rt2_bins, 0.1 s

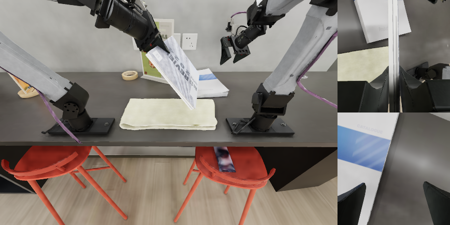R 362 -305 126, 62 29 -73, 39 -92 -2, 87. L 137 19 231, 67 -57 -48, -16 -74 66, 12. Camera -328 2 343, 77 1 -64, 1 -100 0

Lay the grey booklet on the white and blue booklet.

0 133 122 126 128 129 127 0 128 119 128 127 128 132 255
